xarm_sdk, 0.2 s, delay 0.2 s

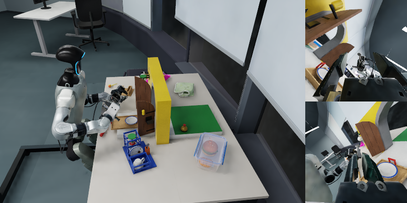R 248 -93 198, 40 91 10, 79 -29 -54, 8. L 262 57 171, 47 -61 64, -75 10 65, 61. Camera 367 -1108 909, 6 82 -57, 100 -8 0
right.set_servo_cartesian([248.0, -93.1, 197.7, -79.0, -56.6, -32.9])
right.set_gripper_position(85)
left.set_servo_cartesian([261.6, 56.6, 170.6, 45.4, -24.2, 59.7])
left.set_gripper_position(623)

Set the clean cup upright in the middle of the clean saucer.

right.set_servo_cartesian([260.5, -112.2, 196.9, -95.0, -62.1, -21.7])
right.set_gripper_position(0)
left.set_servo_cartesian([286.1, 112.0, 174.3, 49.5, -19.8, 66.2])
left.set_gripper_position(637)
